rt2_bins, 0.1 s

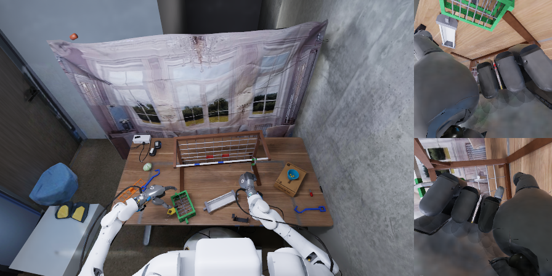R 498 -203 210, 53 -59 -60, -84 -46 -29, 26, tips -49 -150 230, -48 -183 232, -17 -147 130, 6 -146 128, 25 -145 122. L 378 280 208, -7 -41 -91, 99 -15 0, 94, tips -92 114 217, -97 227 213, -37 148 124, -17 150 124, 3 154 118. Camera -89 39 1346, 63 2 -77, 0 -100 -3

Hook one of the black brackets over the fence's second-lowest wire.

0 124 126 121 137 138 134 178 128 128 128 128 128 128 128 128 128 128 128 128 128 128 128 128 128 128 128 128 128 0 128 128 128 128 128 128 128 128 128 128 128 128 128 128 128
